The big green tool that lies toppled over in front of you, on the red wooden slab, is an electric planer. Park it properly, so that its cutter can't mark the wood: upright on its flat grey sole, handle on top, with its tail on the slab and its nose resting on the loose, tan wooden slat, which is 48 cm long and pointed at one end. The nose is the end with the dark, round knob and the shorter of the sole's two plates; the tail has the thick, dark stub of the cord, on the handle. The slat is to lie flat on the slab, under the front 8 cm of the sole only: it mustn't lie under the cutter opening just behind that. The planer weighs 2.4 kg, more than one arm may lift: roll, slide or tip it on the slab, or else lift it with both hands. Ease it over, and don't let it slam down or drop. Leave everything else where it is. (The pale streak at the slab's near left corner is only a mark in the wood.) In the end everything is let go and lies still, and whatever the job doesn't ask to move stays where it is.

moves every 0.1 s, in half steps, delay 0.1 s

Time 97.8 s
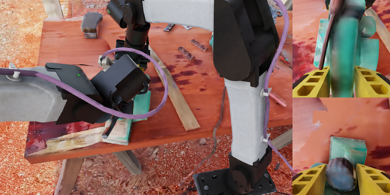C554 R503629373491598515600509501046 L497619333508578563600496491032

R474436522515500519490 L546368559542490461490
R485434515512504516490 L550364554539496457490
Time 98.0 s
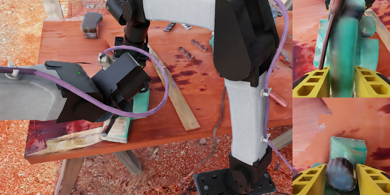C554 R502626374488598517599512503046 L496617334506576565600499493032

R493448510508506511490 L553372549535498456490
R497448505504508509490 L552368546534500455490
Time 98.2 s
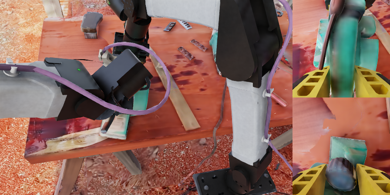C554 R502623376486597519599514503046 L496615335505575566600501492032

R509456505502516508490 L550368546532508454490
R519458503501524507490 L549366547532516454490
